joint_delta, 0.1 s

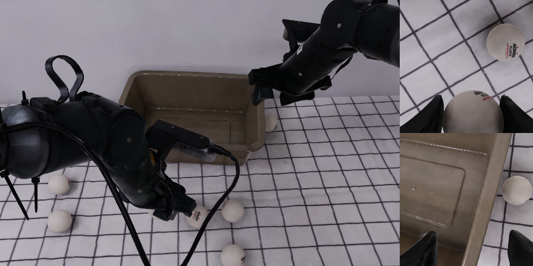R joints 18 117 -99 12 48 5, 483 -98 151, 38 29 -88, 18 -95 -24, 49. L joints -35 97 -61 -4 43 -3, 292 94 96, 17 -14 -98, -48 -88 4, 39. Camera 18 23 549, 69 2 -73, 0 -100 -2

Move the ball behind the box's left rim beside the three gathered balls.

R463594388502461629501 L395530496515479433498
